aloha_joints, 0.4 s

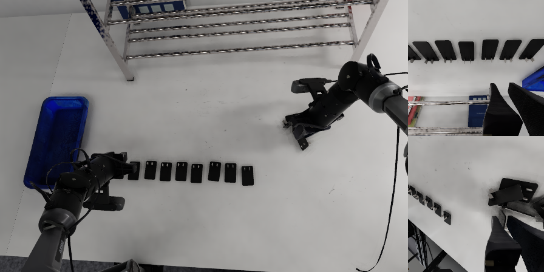R joints 14 121 -85 28 64 -20, 362 -105 30, -15 41 -90, 31 -84 -44, 21. L joints 23 72 -27 -48 20 -115, 280 352 84, 61 -2 -79, 4 100 0, 26. Camera 22 20 823, 39 14 -91, 4 -99 -14
[0.396, 1.262, -0.477, -0.831, 0.358, -2.009, 0.26, 0.242, 2.116, -1.487, 0.495, 1.111, -0.341, 0.21]

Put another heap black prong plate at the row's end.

[0.396, 1.262, -0.477, -0.831, 0.358, -2.009, 0.27, 0.248, 2.125, -1.481, 0.496, 1.098, -0.340, 0.21]
